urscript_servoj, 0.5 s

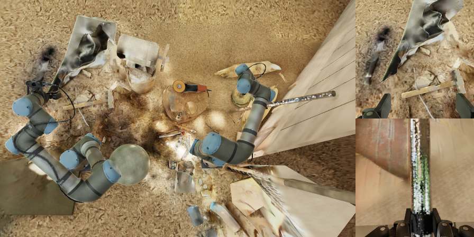R joints 65 -91 94 -60 -151 -55, 320 -751 522, -60 -68 -42, 76 -65 -1, 30. L joints -46 -53 -110 -85 71 41, 374 542 544, 50 0 -87, -2 -100 -1, 88. Camera -5 -9 1839, 18 -12 -98, -2 -99 12
servoj([1.1281, -1.5857, 1.6416, -1.0505, -2.6418, -0.9536]) # right
rq_move(168) # right
servoj([-0.8034, -0.9213, -1.9132, -1.4892, 1.2418, 0.7162]) # left
rq_move(0) # left

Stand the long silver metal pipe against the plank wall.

servoj([1.1262, -1.5852, 1.6547, -1.0670, -2.6431, -0.9568]) # right
rq_move(255) # right
